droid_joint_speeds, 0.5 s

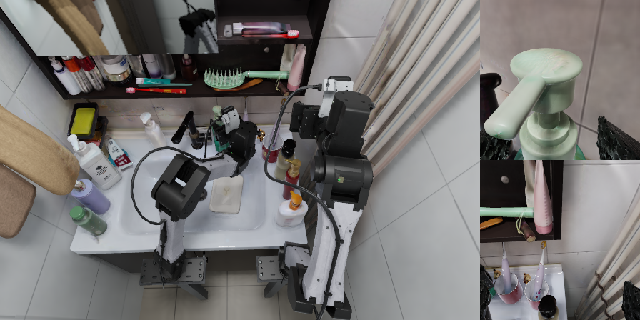R joints -10 64 108 -65 -4 -2, 265 -222 483, 93 -8 -37, -9 -100 0, 94. L joints -37 113 67 36 -67 -11, 477 31 205, 86 50 -8, 50 -86 4, 59. Camera -160 -32 946, 53 -1 -85, -2 -100 -1

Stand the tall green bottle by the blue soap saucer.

[0.00, 0.00, 0.00, 0.00, 0.00, 0.00, 0.00, 0.00, 0.00, 0.01, 0.00, 0.00, 0.00, 0.38]
